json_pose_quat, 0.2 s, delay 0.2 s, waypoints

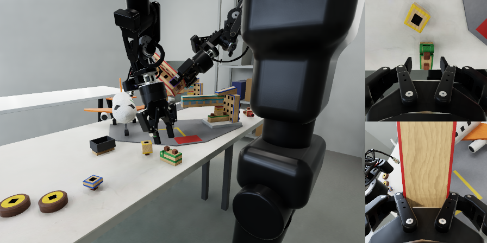R 378 27 198, 42 66 -63, 42 -75 -51, 64. L 273 191 70, -27 -3 -96, 2 -100 2, 56. Camera -131 587 296, 62 -73 -29, -77 -64 0
{"right": {"position": [0.378, 0.027, 0.198], "rotation": [0.325, -0.893, -0.134, -0.282], "gripper": 0.064}, "left": {"position": [0.273, 0.191, 0.070], "rotation": [0.013, 0.991, 0.009, -0.134], "gripper": 0.056}}

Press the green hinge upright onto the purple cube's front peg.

{"right": {"position": [0.379, 0.026, 0.197], "rotation": [0.325, -0.892, -0.134, -0.283], "gripper": 0.025}, "left": {"position": [0.276, 0.189, 0.064], "rotation": [0.000, 0.992, -0.003, -0.127], "gripper": 0.058}}
